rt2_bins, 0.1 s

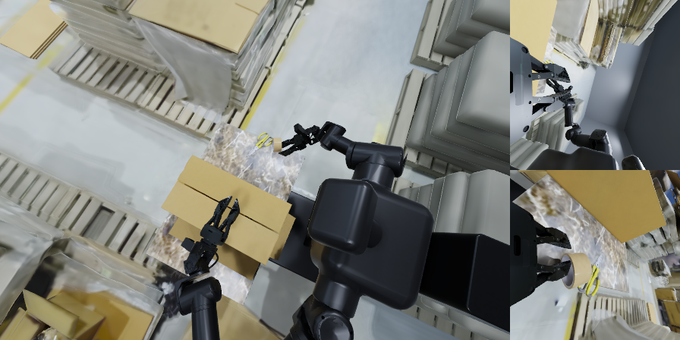R 294 -372 50, 63 47 -62, 40 -88 -25, 33. L 361 44 456, -6 -100 -1, -96 6 28, 22. Camera 248 92 1204, 11 -24 -96, -91 -41 0

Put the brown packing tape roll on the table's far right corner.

0 129 128 127 128 128 128 164 128 128 128 128 128 128 197
